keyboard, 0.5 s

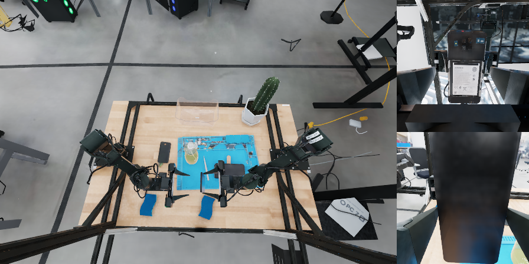R 36 727 81, -99 13 0, 0 -4 100, 76. L -42 760 77, 100 1 -2, 2 -2 100, 80. Camera 929, 1 91 41, 100 -1 0

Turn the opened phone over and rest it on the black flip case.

R> d25 f20 w14 k1 l13 x16 L> a63 r15
